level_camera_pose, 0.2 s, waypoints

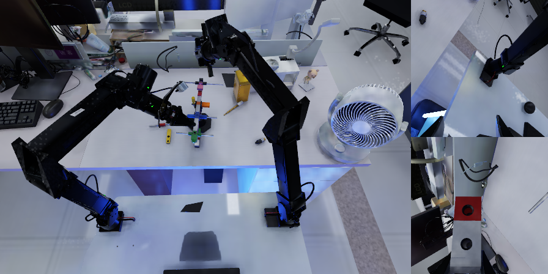R -36 528 706, -47 58 66, 14 79 -60, 20. L -54 561 413, 85 50 -15, 30 -71 -64, 41. Camera 835, -1 84 54, 100 1 0
R491632426453558566514579440020 L486640353585550485530429436041

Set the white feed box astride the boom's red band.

R490643424444570545507558419000 L486640353585550485530429436042
